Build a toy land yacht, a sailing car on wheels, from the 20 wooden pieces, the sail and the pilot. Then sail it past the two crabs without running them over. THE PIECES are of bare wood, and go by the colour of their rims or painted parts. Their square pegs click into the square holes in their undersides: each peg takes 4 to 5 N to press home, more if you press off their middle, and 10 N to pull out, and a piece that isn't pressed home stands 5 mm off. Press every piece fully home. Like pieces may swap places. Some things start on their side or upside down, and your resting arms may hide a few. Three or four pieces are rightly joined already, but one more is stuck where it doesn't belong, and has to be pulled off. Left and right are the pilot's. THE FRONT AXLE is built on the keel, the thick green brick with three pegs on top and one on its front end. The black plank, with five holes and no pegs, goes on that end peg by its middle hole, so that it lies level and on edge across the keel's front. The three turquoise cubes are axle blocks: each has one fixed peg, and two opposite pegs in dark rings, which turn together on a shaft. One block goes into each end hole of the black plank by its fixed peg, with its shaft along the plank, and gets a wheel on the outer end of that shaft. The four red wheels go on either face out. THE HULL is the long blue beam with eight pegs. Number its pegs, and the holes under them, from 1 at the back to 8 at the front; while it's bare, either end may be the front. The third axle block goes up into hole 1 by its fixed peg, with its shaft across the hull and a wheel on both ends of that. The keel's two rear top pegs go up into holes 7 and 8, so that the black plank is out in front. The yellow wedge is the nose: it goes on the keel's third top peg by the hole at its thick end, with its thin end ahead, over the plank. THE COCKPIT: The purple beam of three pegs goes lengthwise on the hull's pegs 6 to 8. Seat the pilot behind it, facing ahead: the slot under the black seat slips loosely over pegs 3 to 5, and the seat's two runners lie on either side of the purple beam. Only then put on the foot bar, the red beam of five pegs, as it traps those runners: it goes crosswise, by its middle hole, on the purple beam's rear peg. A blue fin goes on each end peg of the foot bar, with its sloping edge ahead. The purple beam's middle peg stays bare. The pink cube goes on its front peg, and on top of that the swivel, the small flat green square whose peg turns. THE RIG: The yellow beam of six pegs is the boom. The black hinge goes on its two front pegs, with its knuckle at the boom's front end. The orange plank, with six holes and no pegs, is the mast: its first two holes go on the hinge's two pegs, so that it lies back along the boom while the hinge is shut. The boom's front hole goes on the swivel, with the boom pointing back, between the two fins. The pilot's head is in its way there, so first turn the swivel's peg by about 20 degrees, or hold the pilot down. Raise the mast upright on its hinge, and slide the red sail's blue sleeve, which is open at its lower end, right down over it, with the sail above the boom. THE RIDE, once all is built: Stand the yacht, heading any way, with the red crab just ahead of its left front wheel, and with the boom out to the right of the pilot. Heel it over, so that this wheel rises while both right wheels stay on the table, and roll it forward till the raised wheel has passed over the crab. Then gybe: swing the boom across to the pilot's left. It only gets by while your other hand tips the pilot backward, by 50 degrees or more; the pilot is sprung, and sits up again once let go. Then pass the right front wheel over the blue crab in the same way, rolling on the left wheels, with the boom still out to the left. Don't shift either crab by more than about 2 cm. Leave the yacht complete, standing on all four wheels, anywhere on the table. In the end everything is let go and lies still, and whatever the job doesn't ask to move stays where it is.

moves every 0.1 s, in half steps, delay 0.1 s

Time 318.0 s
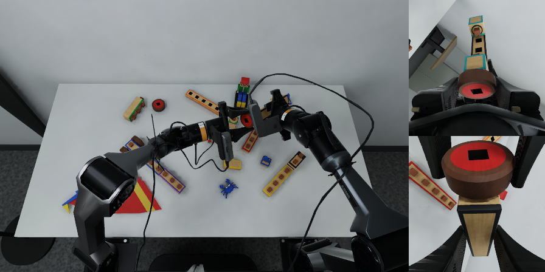C565 R549665345483577561471436572031 L532663342596500527483425564051

R450482483501492513490 L500536513497494508490
R461486487500494509490 L500528509498494505490
R471490489501494506490 L501522506497494503490
R476492491500496504490 L500518504497496503490
R481494491 L501516502
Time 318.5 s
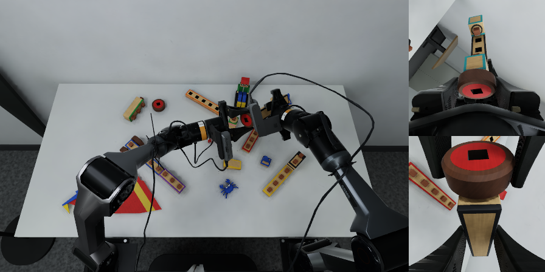C565 R549665346483577562472436572031 L532663342597500526483424563051

R481494493499496503490 L501514502
R487496495501498502490 L500510500498498501490
R492498497500498500490 L502506499
R497500497 L501504497
R499500498499500498490 L501504497498500501490
L499504498
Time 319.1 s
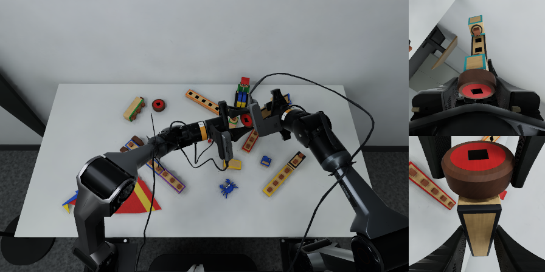C565 R549665346483577562472436572031 L532663342596500526483424563051

L499504498
R497500497 L499504498
R497500497 L499504498
R497500497 L499504498
L499504498
L499504498
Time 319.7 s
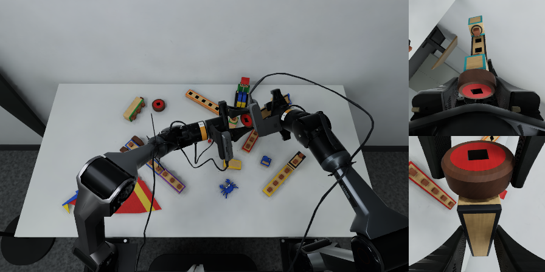C565 R549665345483577562472436572031 L532663342596500526483424563051

hold
hold
hold
hold
hold
R500496504503500501490 L500500500501500502523
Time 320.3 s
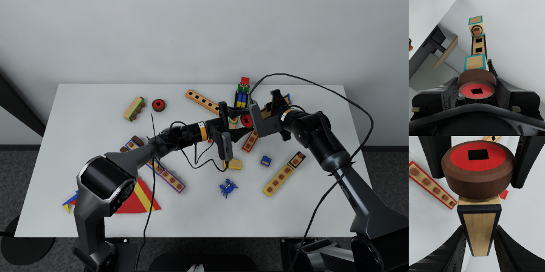C565 R549665345484577561471437572031 L532664342596501526483424563051

R503492507 L500500500500500500523
R505492506 L500498500502500499515
R510496507 L502492495
R511502504 L502490495
R512504503 L503488497
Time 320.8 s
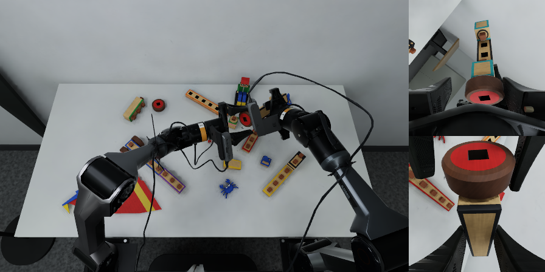C565 R548663346482576562471436571031 L532665342596503527484425564072

R512504503 L503488497
R512504503 L503488497
R512504503 L501488497
R512504503 L503488497
R512504503 L503488497
R512504503 L503486497
R512504503 L503486497
R510502502 L503488497
R508504503 L501488497
R505502502 L503488497
R505502502 L503488497
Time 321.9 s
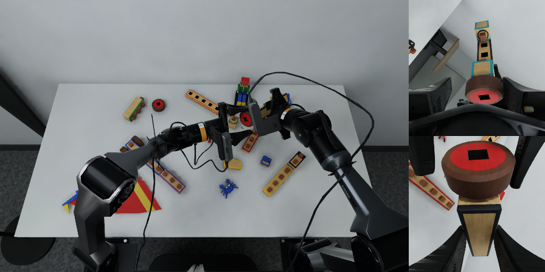C565 R548663346482577562471436571031 L532665342596503527484425564072

R505502502 L503488497
R505504502 L503488497
R505502502 L501486497
R503502501 L503488497
R503502501 L503488497
R503504501 L503488497
R503502501 L503488497
R503502503 L503488497
R503504501 L501488497
R503502501 L501490497
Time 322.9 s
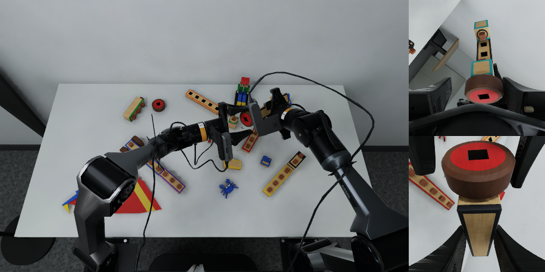C565 R548663346482577562471436571031 L532665342596502527484424563072

R503502501 L502492499
R503502501 L502494499
R503502501 L500494500
R503502501 L502494499
R503502501 L472492495
R503502501 L442490489502498499500
R503502501 L444488488
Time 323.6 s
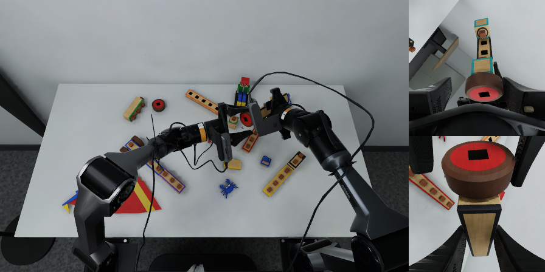C565 R548663346482577562471436571031 L530665341596501527483425564072

L440454512512488497500
L439422535519478494500
L432398553525468493500
L428392568524460491500
L423398572521456493492
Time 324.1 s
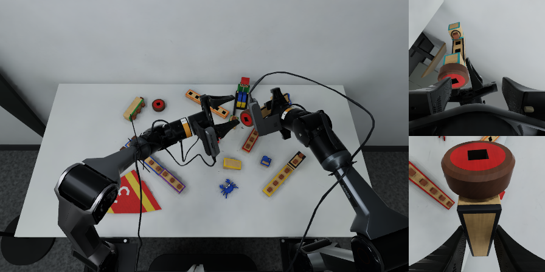C565 R549663346483577562471436571031 L518653346592494538473420554072

L418400575519454494492
L410402572517452494495
L403406571515452493500
L407422560509456496500
L411436551505460498500
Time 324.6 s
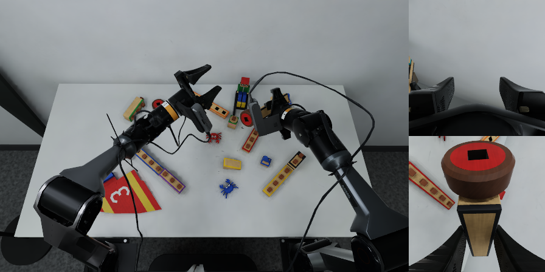C565 R549664346483577562471436571031 L502636359576485563456416533065

L419446544504464498500
L418456542501464497500
L415462541499464498500
L416466538497466497500
L414476537495466498500
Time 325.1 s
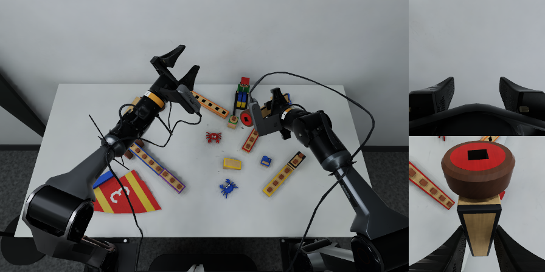C565 R549664346483577562471436571031 L486629368558483580448417520065

L412482534493466499500
L416488532491468500500
L417498529488470499500
L416506527486470498500
L421510525484472499500
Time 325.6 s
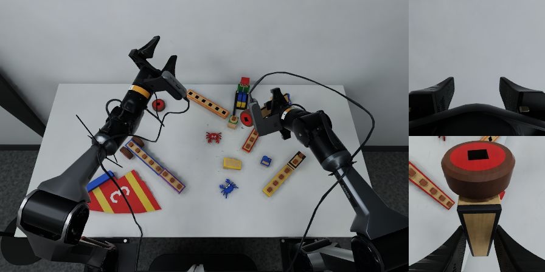C565 R549664346483577562471436571031 L470629375538489592444419514065

L422518522482474499500
L421526520479476498500
L427528518479478498500
L431536514479478497500
L435544512477480497500
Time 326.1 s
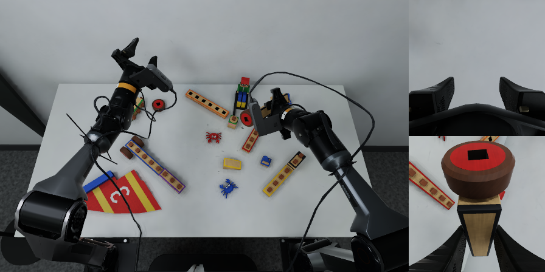C565 R549664346483577562471436571031 L455636379521503598440421515065

L437550511475482498500
L441562510472484497500
L444572508470484496500
L448572506470486496500
L451578503469488494500
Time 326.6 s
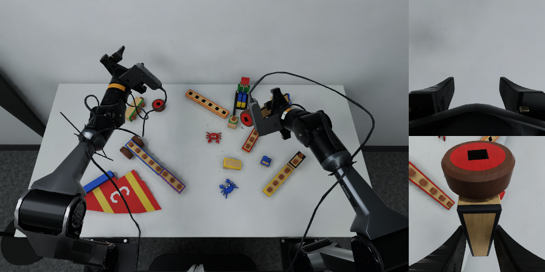C565 R549664346483577562471436571031 L443646381509519598436426520065

L455580498468490493500
L459580497468490493500
L461584491467492491500
L464588488466492489500
L469584485469494490500
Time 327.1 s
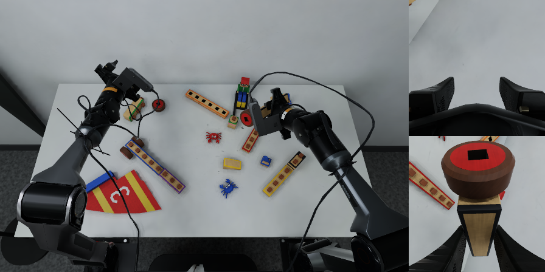C565 R549664346483577562471436571031 L435661381503538592430435530065

L472588482468496488500
L475592479466496487500
L478586477467496486500
L484588474468498482500
L487588471469498479500
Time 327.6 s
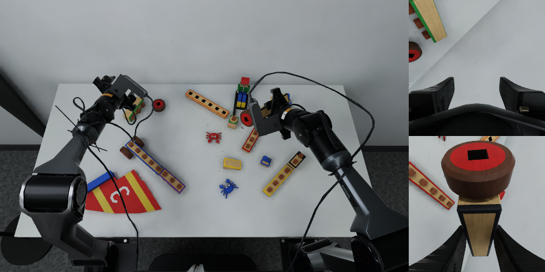C565 R549664346483577562471436571031 L429677378503556583423449538065

L490576474472500482500
L496578471471500476500
L498582468471502469500
L501564473478502475500
L505560473480502470500
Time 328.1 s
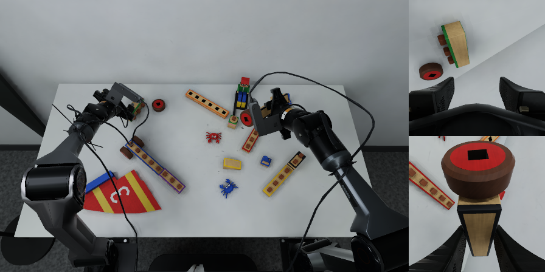C565 R549664346483577562471436571031 L426693374512569571416469544065

L508554474482502466500
L508544479485502472500
L514538483490504467500
L517532488492504464500
L515528495496504471500
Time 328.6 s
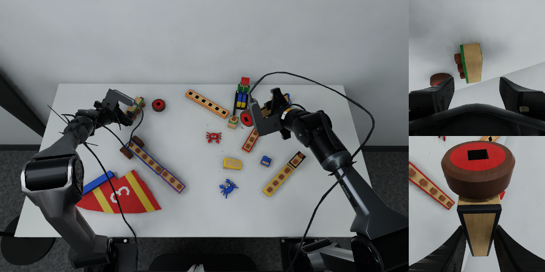C565 R549664346483577562471436571031 L425702371524572565411490544065

L517522503498504481500
L516516506499504489500
L515512509500504491500
L517508512501504493500
L518504511503504492500
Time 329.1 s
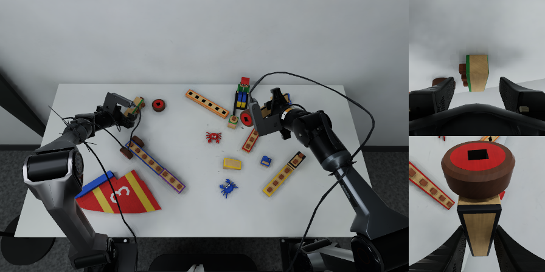C565 R549664346483577562471436571031 L426708371530571564410500543065

L518504511503506492500
L518500510502506495500
L516496506502506495500
L515492504502506495500
L516492501502506495500
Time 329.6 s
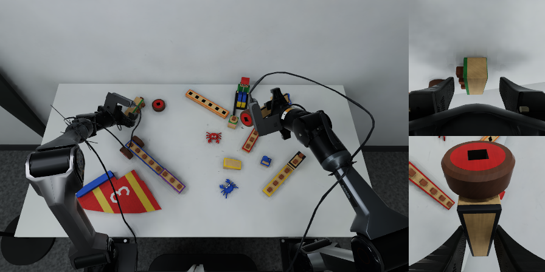C565 R549664346483577562471436571031 L426710373531570564409501542065

L516492501503506497500
L513494500501506497500
L513494500501506497500
L515494500501506497500
L513494500501506497500
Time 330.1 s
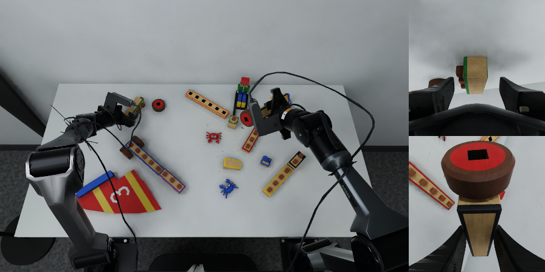C565 R549664346483577562471436571031 L426710373531570564409501542065

L513494500501506497500
L513494500501506497500
L513494500501506497500
L515494500501506497500
L513494499501506497500
L511496499
L506496499
L506498499
L506498499
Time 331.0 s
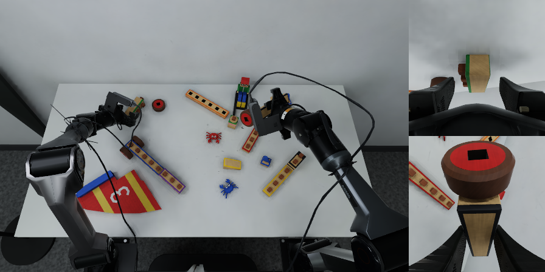C565 R549664346483576562471436571031 L427709373533569564410502544065

L506498499
L506498499
L506498499
L506498499
L506498499
L506498499
L506498499
L504498500
L504498498
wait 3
L505510506500498500500
L507520515500494500500
L504520514500494500500
L501518517500494500500
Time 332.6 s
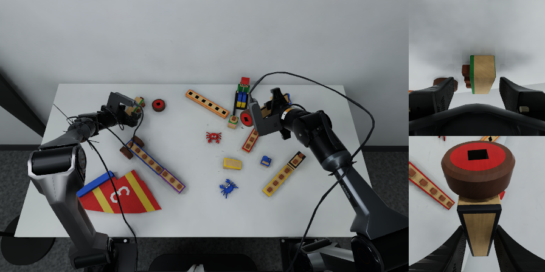C565 R549664346483576562471436571031 L429711374534569564410503544065

L498516519
L498514519
L499514516
L499512516
L498512514
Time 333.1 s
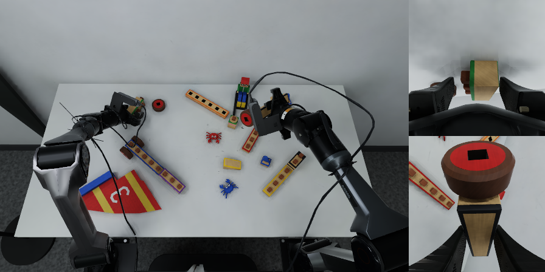C565 R549664346483576562471436571031 L431714377534569564410504544065

L496510515
L495508513
L493506510
L494504505
L494502505
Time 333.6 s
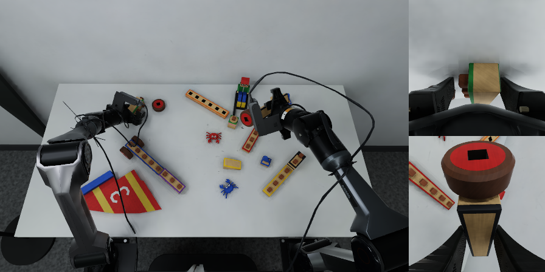C565 R549664346483576562471436571031 L431716378534569564410503544065

L494500505
L493500503
L493502503
L493502503501496502464
L493502503501496502464
L493502503501496502478
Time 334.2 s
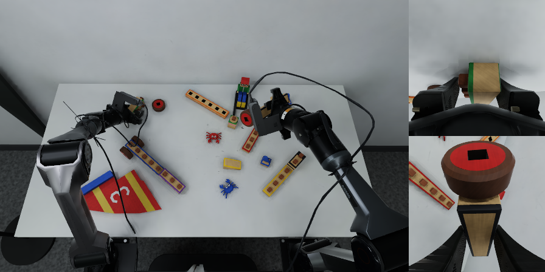C565 R549664346483576562471436571031 L431716378534569564410504543046

L493502503501496502487
L493502503501496502487
L492502502499496503487
L494502501
L494502501
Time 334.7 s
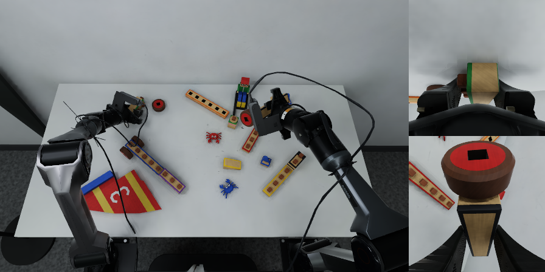C565 R549664346483576562471436571031 L431716379534569564410503543042

L494502501
L494502501
L494502501
L494502501
L494502501
L494502501
L494502501
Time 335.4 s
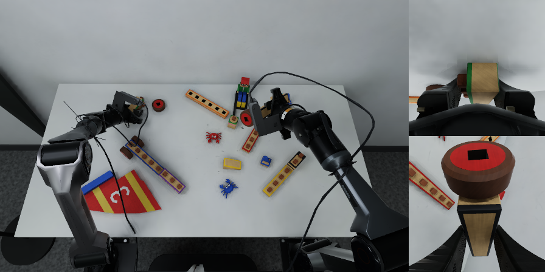C565 R549664346483576562471436571031 L431716379533569564410503543042

L494502501
L494502501
L494502501
L494502501
L496502500
hold
R474500486502496505490 L497478499
R446498469503492512490 L496454500
R449496470503492512490 L496454502
R440486466506492517490 L491454495502500508490
R433478460505492522490 L483460488501498517490
R430476457506490523490 L476464482501498522490
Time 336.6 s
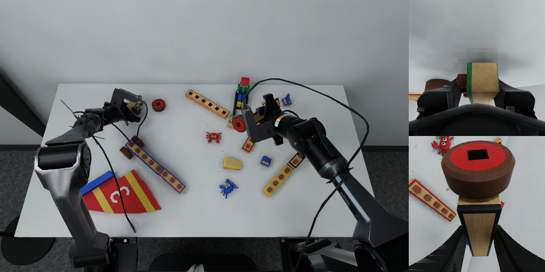C565 R541664341476575562473434570031 L430711378529572564409500542042

R427474450506490523490 L470470478501498526490
R427476445505490526490 L470472478502498528490
R431476446505490524490 L469472479503498530490
R434476442505488526490 L468464484507496530490
R434474438504488527490 L468456488510498531490
